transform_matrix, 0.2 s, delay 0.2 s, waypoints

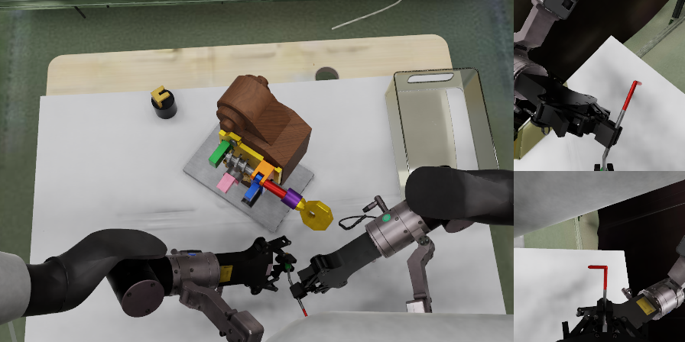R 208 -3 119, -44 81 -38, 14 48 87, 3. L 257 12 72, 14 -85 -51, -75 25 -62, 8. Camera 112 64 964, 32 -1 -95, -3 -100 0
right matrix: -0.886 0.137 -0.443 0.208 -0.334 0.476 0.814 -0.003 0.323 0.869 -0.376 0.119; gripper: 0.003
left matrix: -0.648 -0.748 0.145 0.257 -0.473 0.246 -0.846 0.012 0.597 -0.617 -0.513 0.072; gripper: 0.008

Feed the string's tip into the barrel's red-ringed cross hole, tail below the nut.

right matrix: -0.886 0.138 -0.443 0.209 -0.333 0.475 0.814 -0.003 0.323 0.869 -0.375 0.119; gripper: 0.000
left matrix: -0.647 -0.750 0.138 0.257 -0.469 0.249 -0.847 0.012 0.601 -0.613 -0.513 0.072; gripper: 0.000
